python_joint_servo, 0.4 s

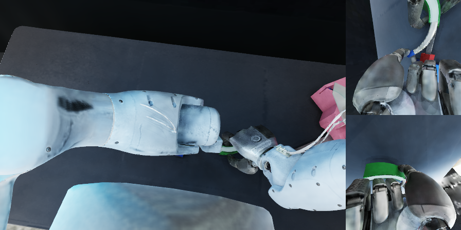R joints 123 -18 -87 114 -65 -51 -19, 361 -161 34, 3 17 -98, -99 -11 -5, 16, tips -50 -81 195, -47 -103 195, -27 -76 98, -7 -80 92, 11 -87 83. L joints 107 1 -42 82 79 -55 -14, 423 -77 53, 26 -64 -73, -32 65 -69, 11, tips -43 87 192, -44 107 194, -22 76 100, -3 78 94, 16 85 83. Camera 201 -15 773, 33 2 -94, 5 -100 0
right.servo_j([2.142, -0.316, -1.514, 1.992, -1.131, -0.884, -0.336])
right.gripper.move(0.016)
right.move_thumb(-0.050, -0.081, 0.195)
right.move_index(-0.047, -0.103, 0.195)
right.move_middle(-0.027, -0.076, 0.098)
right.move_ring(-0.007, -0.080, 0.092)
right.move_little(0.011, -0.087, 0.083)
left.servo_j([1.870, 0.025, -0.733, 1.427, 1.381, -0.966, -0.249])
left.gripper.move(0.011)
left.move_thumb(-0.043, 0.087, 0.192)
left.move_index(-0.044, 0.107, 0.194)
left.move_middle(-0.022, 0.076, 0.100)
left.move_ring(-0.003, 0.078, 0.094)
left.move_little(0.016, 0.085, 0.083)

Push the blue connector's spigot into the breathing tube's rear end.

right.servo_j([2.136, -0.347, -1.484, 2.006, -1.156, -0.861, -0.393])
right.gripper.move(0.000)
left.servo_j([1.894, 0.046, -0.766, 1.428, 1.429, -0.941, -0.239])
left.gripper.move(0.000)
left.move_thumb(-0.043, 0.086, 0.193)
